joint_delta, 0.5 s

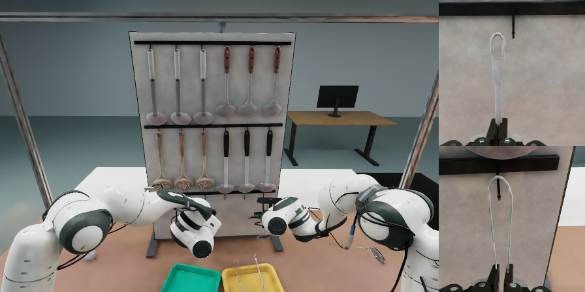R joints 19 13 11 -121 -107 149 125, 640 -227 250, 86 -5 -50, -6 -100 0, 11. L joints -45 22 -4 -114 101 131 -130, 589 94 239, 92 8 -40, 8 -100 -2, 6. Camera -394 -2 1057, 92 1 -38, 2 -100 0

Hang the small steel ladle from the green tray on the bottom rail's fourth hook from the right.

R500500500500500500500490 L503524513533539501478494
